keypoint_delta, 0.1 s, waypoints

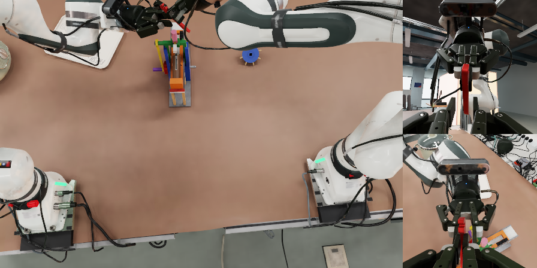R -87 655 590, -58 77 26, 41 0 91, 8. L -96 692 596, 84 -39 -38, -42 0 -91, 28. Camera 1088, -1 94 33, 100 1 0

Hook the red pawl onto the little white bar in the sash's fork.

R501501499503500508496500494 L516498490504503503503504504
